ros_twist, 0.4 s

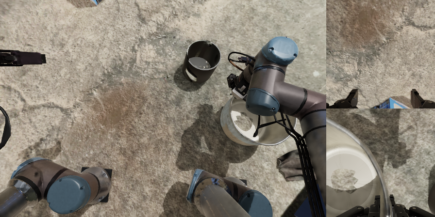R 419 -289 140, 0 -2 -100, 65 76 -1, 17. L 369 364 436, 51 -2 -86, -2 100 -3, 87. Camera 149 -18 830, 26 4 -96, 7 -100 -2

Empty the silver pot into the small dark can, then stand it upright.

right_twist: {linear: {x: 0.014, y: 0.004, z: 0.117}, angular: {x: 0.00, y: 0.01, z: 0.00}}
right_gripper: {position: 0.040}
left_twist: {linear: {x: 0.000, y: 0.000, z: 0.000}, angular: {x: 0.00, y: 0.00, z: 0.00}}
left_gripper: {position: 0.087}
